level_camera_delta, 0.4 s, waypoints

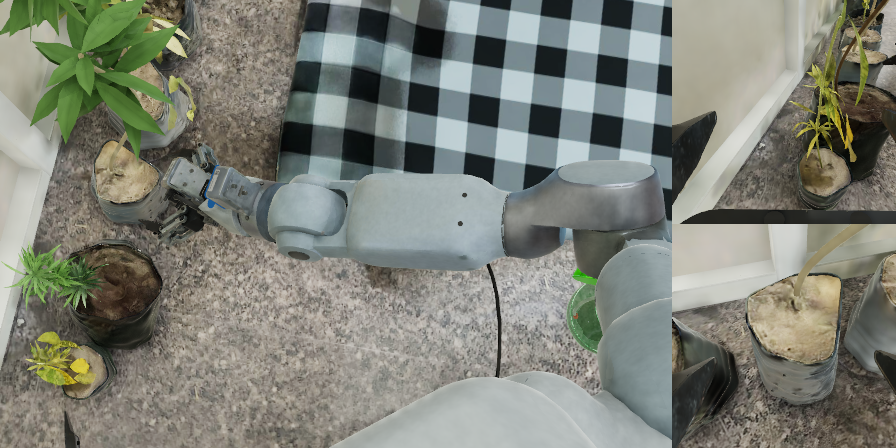R -258 1196 329, -76 59 29, 36 0 93, 101. L -383 1100 6, -22 28 93, 97 1 22, 101. Camera 1329, 0 97 23, 100 0 0

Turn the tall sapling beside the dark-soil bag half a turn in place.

R434548528500502500501
